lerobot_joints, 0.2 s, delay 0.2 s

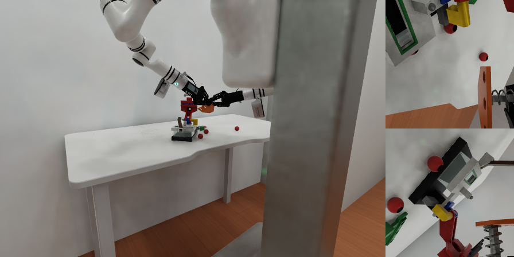R joints -28 101 -145 -96 16 -22 -145, 259 -56 170, 79 57 -25, -26 67 69, 28. L joints -35 -86 -46 -78 -121 58 156, 221 8 174, -22 -79 -57, 33 -61 72, 5. Camera -428 576 273, 78 -58 -24, -60 -80 0
{"right_j1.pos": -27.7, "right_j2.pos": 100.5, "right_j3.pos": -145.2, "right_j4.pos": -96.1, "right_j5.pos": 16.1, "right_j6.pos": -22.0, "right_j7.pos": -144.7, "right_grip.pos": 46, "left_j1.pos": -35.3, "left_j2.pos": -85.9, "left_j3.pos": -45.8, "left_j4.pos": -78.1, "left_j5.pos": -120.9, "left_j6.pos": 58.2, "left_j7.pos": 155.5, "left_grip.pos": 8}

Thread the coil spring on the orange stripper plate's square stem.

{"right_j1.pos": -27.1, "right_j2.pos": 99.0, "right_j3.pos": -144.1, "right_j4.pos": -98.6, "right_j5.pos": 16.7, "right_j6.pos": -20.2, "right_j7.pos": -143.9, "right_grip.pos": 47, "left_j1.pos": -35.3, "left_j2.pos": -85.9, "left_j3.pos": -45.8, "left_j4.pos": -78.1, "left_j5.pos": -120.9, "left_j6.pos": 58.2, "left_j7.pos": 155.5, "left_grip.pos": 0}
